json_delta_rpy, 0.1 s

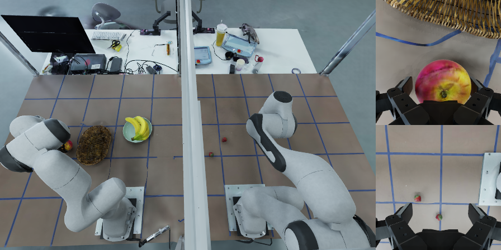R 329 -372 321, -1 -1 -100, -100 -1 1, 85. L 402 772 27, 0 0 -100, -98 -20 0, 85. Camera -101 12 1244, 47 -3 -88, -2 -100 2

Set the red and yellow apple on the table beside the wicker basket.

{}
